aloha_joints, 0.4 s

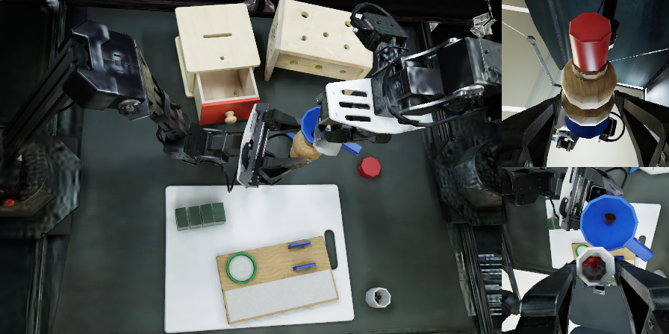R joints 6 11 -32 -8 97 93, -26 -16 332, 11 24 -96, 5 -97 -24, 35. L joints 11 33 36 -159 103 -9, 8 -19 217, -21 -82 54, 97 -26 -1, 52. Camera -252 200 863, 32 -18 -93, -6 -98 17
[0.186, 0.570, 0.630, -2.776, 1.793, -0.160, 0.83, 0.112, 0.199, -0.566, -0.145, 1.687, 1.619, 0.56]

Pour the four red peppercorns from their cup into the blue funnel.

[0.186, 0.570, 0.630, -2.776, 1.793, -0.160, 0.64, 0.002, 0.135, -0.424, 0.084, 1.539, 1.581, 0.38]
